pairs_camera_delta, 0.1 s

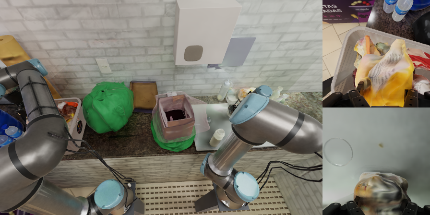R 553 25 1068, -1 36 93, -100 4 -3, 71. L -691 25 796, 2 63 77, -38 -71 59, 66. Camera 967, -1 -62 -78

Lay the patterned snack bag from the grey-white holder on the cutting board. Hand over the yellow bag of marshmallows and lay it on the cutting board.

R: position x=-1 y=+22 z=+21 rotation rx=+0.1 ry=+0.0 rz=+0.0 grip=+1 | L: position x=+9 y=-4 z=-3 rotation rx=+0.1 ry=+0.0 rz=+0.1 grip=-1
